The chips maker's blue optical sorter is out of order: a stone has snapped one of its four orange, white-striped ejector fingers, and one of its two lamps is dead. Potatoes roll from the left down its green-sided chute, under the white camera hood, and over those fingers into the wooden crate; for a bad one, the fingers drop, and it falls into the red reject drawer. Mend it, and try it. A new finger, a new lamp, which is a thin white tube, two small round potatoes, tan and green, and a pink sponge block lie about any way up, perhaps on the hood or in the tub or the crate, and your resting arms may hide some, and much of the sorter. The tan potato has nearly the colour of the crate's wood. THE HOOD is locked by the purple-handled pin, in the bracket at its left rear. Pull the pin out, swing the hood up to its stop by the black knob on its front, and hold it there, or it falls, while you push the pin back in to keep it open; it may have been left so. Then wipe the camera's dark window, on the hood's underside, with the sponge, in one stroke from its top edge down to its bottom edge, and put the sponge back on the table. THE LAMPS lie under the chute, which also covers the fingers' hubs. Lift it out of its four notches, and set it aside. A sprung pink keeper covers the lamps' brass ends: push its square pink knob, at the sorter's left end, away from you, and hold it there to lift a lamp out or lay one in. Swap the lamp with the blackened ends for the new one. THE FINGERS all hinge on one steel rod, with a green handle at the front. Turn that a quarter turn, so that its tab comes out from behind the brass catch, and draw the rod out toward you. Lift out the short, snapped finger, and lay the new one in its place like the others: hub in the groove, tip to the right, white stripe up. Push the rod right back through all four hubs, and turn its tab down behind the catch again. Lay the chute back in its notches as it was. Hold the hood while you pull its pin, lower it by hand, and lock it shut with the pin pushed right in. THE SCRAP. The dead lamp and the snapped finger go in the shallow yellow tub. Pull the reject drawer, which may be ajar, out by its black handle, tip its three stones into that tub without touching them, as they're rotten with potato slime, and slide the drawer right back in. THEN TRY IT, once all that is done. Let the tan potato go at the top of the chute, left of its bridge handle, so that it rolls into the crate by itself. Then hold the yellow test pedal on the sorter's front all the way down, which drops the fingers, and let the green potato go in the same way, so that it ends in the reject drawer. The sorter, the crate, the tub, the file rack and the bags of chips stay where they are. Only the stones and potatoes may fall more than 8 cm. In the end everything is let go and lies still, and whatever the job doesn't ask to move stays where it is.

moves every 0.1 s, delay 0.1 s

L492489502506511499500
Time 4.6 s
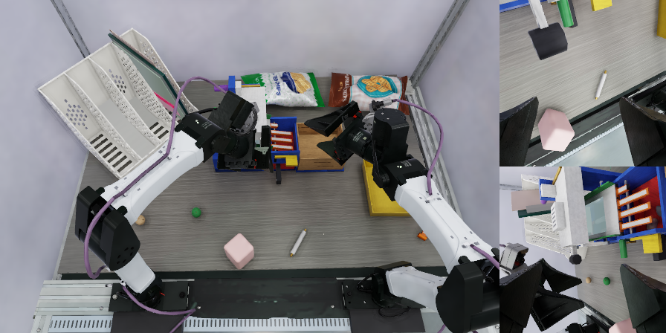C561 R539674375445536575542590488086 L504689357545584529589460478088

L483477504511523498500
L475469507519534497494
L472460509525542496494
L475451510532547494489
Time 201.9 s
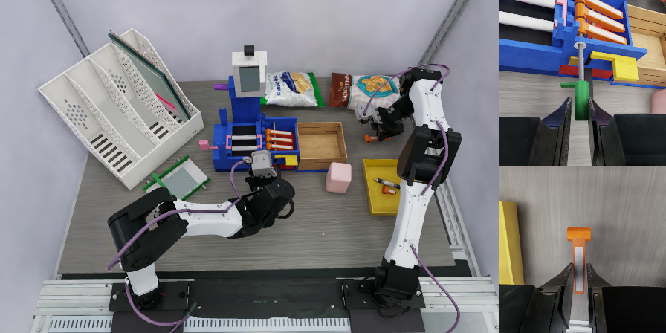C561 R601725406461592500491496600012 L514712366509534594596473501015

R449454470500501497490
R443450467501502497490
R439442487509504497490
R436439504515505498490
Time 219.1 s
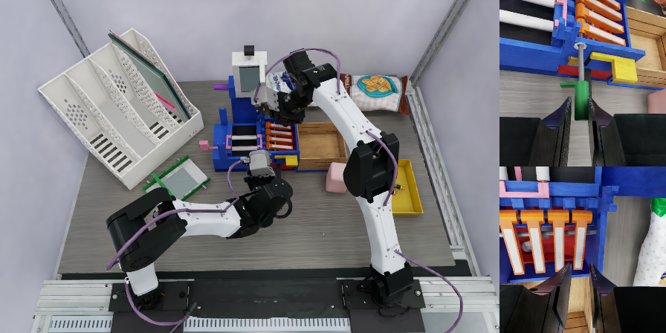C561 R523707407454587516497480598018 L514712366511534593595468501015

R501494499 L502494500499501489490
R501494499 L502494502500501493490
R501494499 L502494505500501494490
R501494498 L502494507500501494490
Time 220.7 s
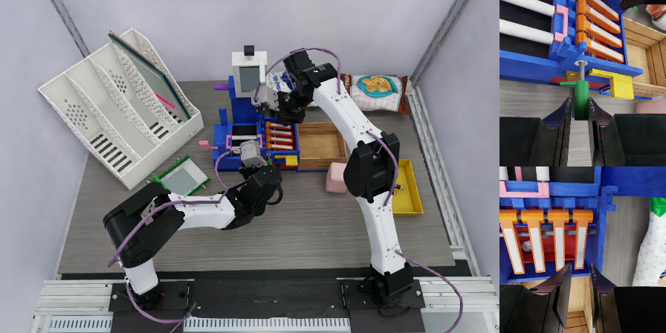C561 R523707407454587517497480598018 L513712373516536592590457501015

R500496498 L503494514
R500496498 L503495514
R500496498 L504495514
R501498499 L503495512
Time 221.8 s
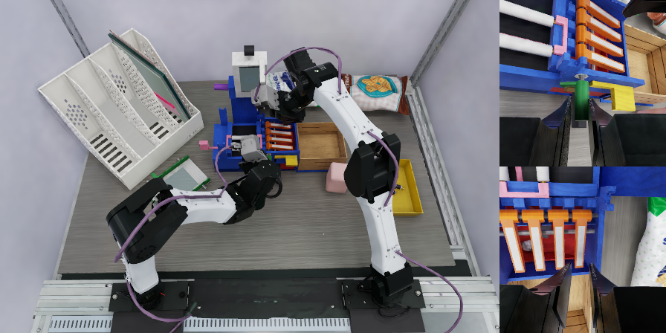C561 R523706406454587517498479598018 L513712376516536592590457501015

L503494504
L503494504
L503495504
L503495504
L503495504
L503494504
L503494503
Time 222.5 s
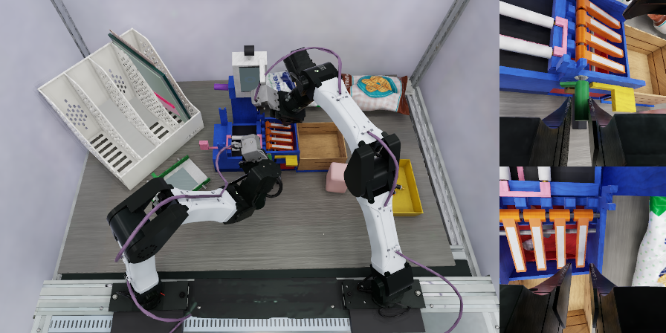C561 R524706406454587517497480598018 L513712377516536592591458501015

L503495503
L503495502
L503495502
L503495502
L503495502
L503495502
L503495502
L503495502
L502495501
L502495501
L503496504502499501490
L504498507503499504490
L504498506502499503490
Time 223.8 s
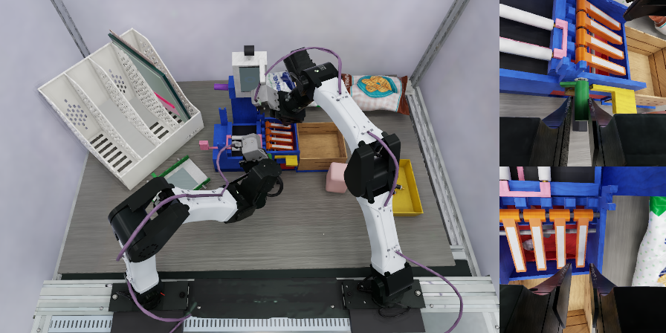C561 R524706406454587517497480598018 L513713378515535592591459501015

L503498505
L502498501501500486490
L500498498500501473490
L500504497500501464490
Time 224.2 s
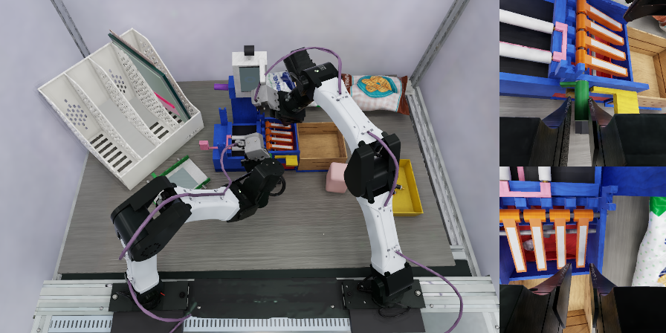C561 R524706406454587517497480598018 L513713378513535593592461501015

L501509497498501459490
L501508497498501459490
L501507497498501459490
L501506496498501458490
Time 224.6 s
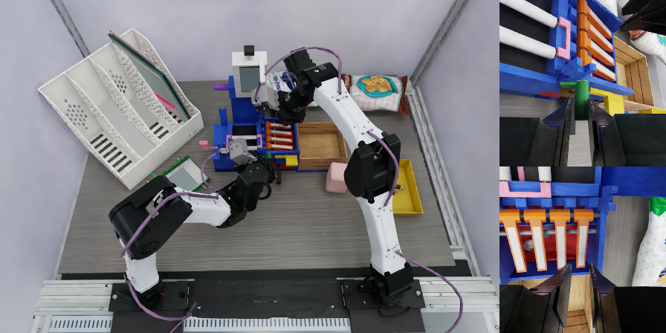C561 R524706406454587517497480598018 L513713378523527593574433501015

L501506496498501458490
L501505496497502459490
L501505496497503459490
L500504495497503460490
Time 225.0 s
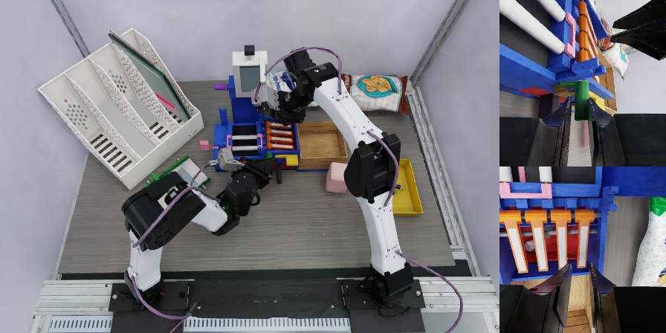C561 R524706406454587517497480598018 L514713378530515594545410500015

L500504495497504460490
L499504494497504472490
L499504494497504483490
L501501496498504492490
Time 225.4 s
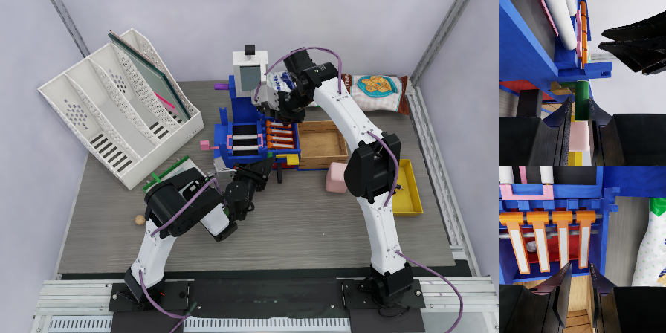C561 R524706406454587517497480598018 L514713379532504595512401500015

L503498499499503496490
L503498498499503497490
L503498499499503498490
L503498499499503498490
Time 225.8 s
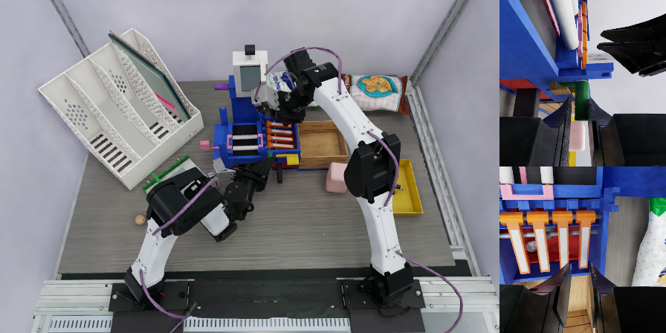C561 R524706406454587517497480598018 L514713379533503594509400500015

L503499498499503498490
L503499498499503498490
L503499498499503498490
L503499498
L503499498
L502499498
R512479498502499501500 L501500500500501500527
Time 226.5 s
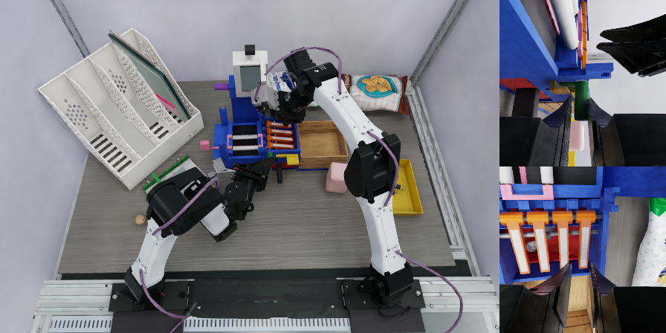C561 R524706406454587517497480598018 L514713379533503594508400501015

R524459496503498503500 L500500501500499501527
R535458488502506501500 L500500501500499501525
R542462483501514500500 L495506500499498502500
R540480460498521499504 L489511485497496504500
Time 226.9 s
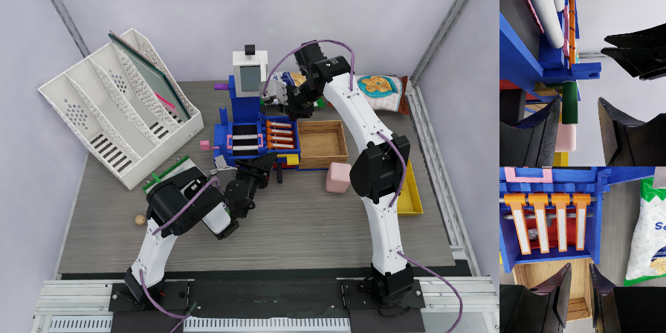C561 R530697405453586519500478598018 L516709380534500594504400498040

R537496447495527499500 L484509473498494503500
R534513441495530499512 L478519462494492511500
R533517446498531500510 L472525456492491518500
R538512457500538502513 L459513466491485526500
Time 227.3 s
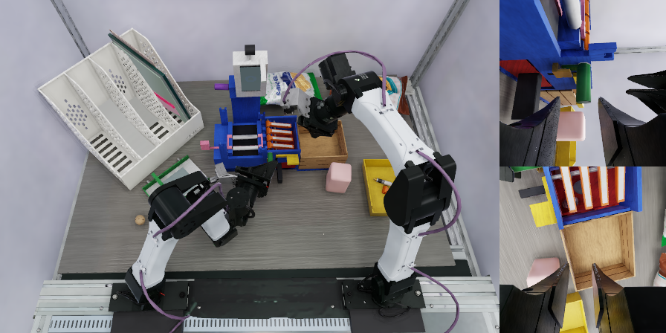C561 R544694382458588524523485596029 L515713370535505594509400502040

R543505465501543503507 L446511476488478535500
R548497470499550503509 L429515480486474545500
R553494469496554503505 L415525479484472552500
R551495469495556505508 L405540489482471558500
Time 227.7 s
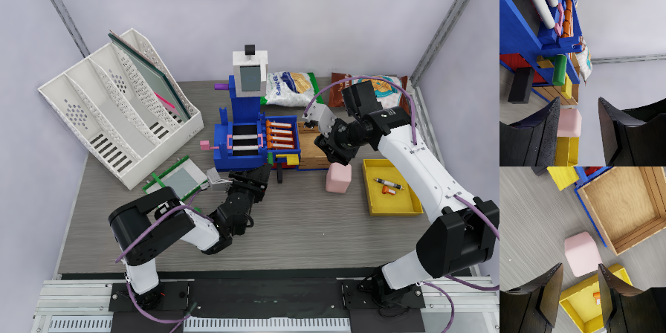C561 R555692369465586537553486584038 L508702366521511597521402506040

R549499468495557507505 L400549500480470562500
R543505468495554508507 L395551501479472564500
R539507470495551508500 L393543499478474563500
R531510477496542507505 L393528489478477561500
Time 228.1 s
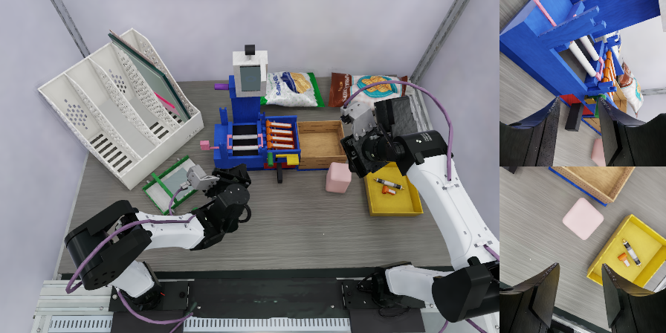C561 R568686358478583552587492549046 L488707368492526596553420526040

R525512482496536505500 L394518481477478559500
R517514491495525502500 L397511474476480557500
R511514497494516500500 L398506469474481556500
R506512508496509499500 L401512463472483554500
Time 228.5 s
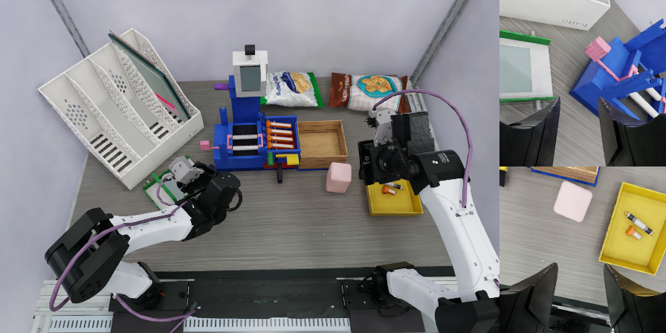C561 R573685352487581557597500522049 L465708368464531588573451548040

R502511515497505499500 L404517459471485552500
R502511515498504498500 L426529469477490540500
R502510514498504498500 L446537480482495529500
R503507513500504498500 L462533483487497521500
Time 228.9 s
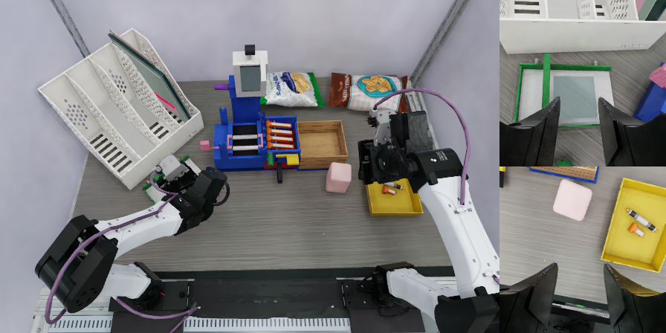C561 R573686352488582555598501520049 L445711364445532577577484562040

R504506513500505498500 L474523486490498516500
R504506513500505498500 L483511487494499511500
R504506512500505498500 L486508485496498508500
R504506512499504498500 L484510483495498509500
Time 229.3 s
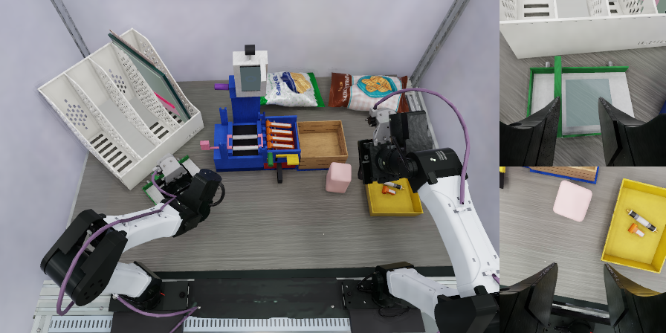C561 R573686353488582555598501520049 L442714364443531576578490562040

R504506512499504498500 L482511482494497509500
R504506512500504498500 L482511481494497509500
R504506512500504498500 L482512481493497510500
R504506512500504498500 L482512481493497510500
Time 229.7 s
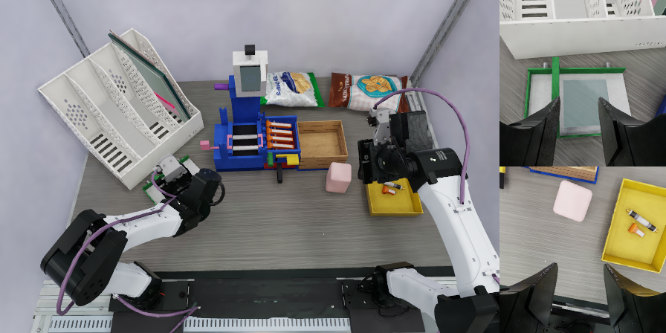C561 R573686353488582555598501520049 L443714365444531577578489562040

R504506512499504498500 L482512481493497510500
R503506512499504498500 L482512481493497510500
R503506512499504498500 L482512481493497510500
R503506512500504498500 L482512481493497510500
R504506512500504498500 L482512481493497510500
R504506512500504498500 L482511482493497510500
R504506512500504498500 L484508484495497509500
R503506512500504498500 L488502490497498506500
R503506512499504498500 L492499494499498504500
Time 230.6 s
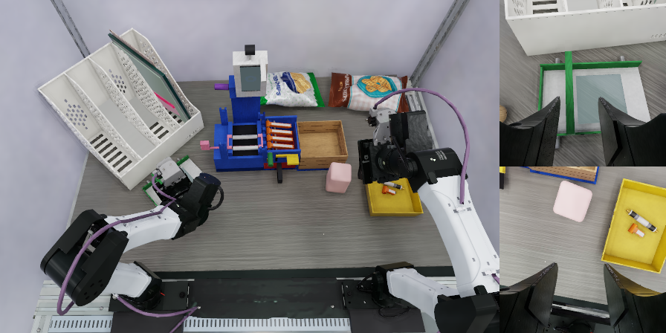C561 R573686353488582556598501520049 L440717361441532575578496563040

R504506510499504498500 L493499495499498504500
R504505509499504498500 L494500495499498504500
R504504508500503498500 L493501495499498504500
R504504508500503498500 L493500496499498504500
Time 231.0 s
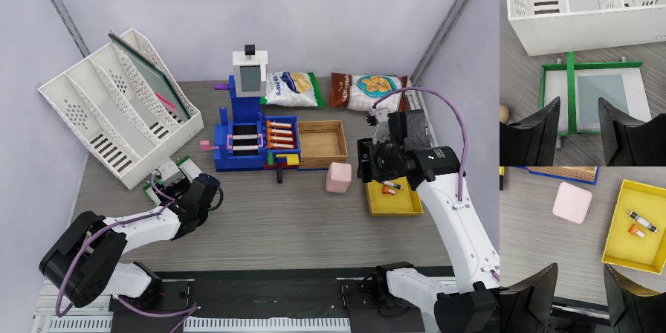C561 R573687353488583555598502519049 L440717361441531575578496563040

R504504508500503498500 L494500496499498504500
R504504508500503498500 L494500496499499504500
R504504508500503498500 L494500496499499504500
R504504508500503498500 L494500496499498504500
R503504508500503498500 L495500496499499503500
R503504507500503498500 L495500497499499503500
R503504507500503498500 L494500497499498504500
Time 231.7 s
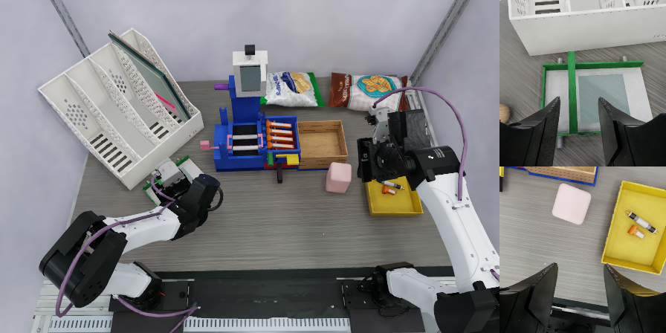C561 R573687354488582556598501519049 L439717361441531574578497563040

R503503505500503498500 L491499494499497505500
R503503505499502498500 L489498492499497507500
R503504505 L487497491498496508500
R503504504 L488497492498496507500
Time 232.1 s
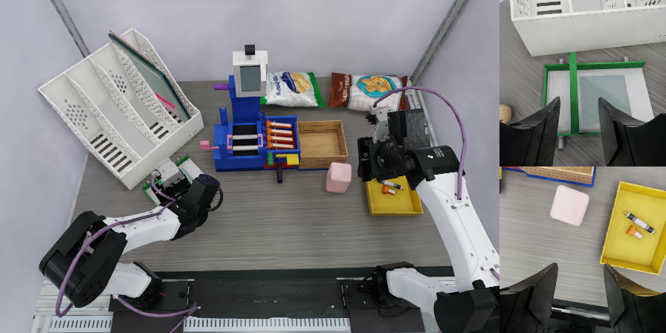C561 R574687354489582556598501518049 L439717360440531574577498563040

R502503504 L489498493498497506500
R502502504 L494499496499498504500
R502503504 L499499499500500501500
R503503504 L501500501501501500500
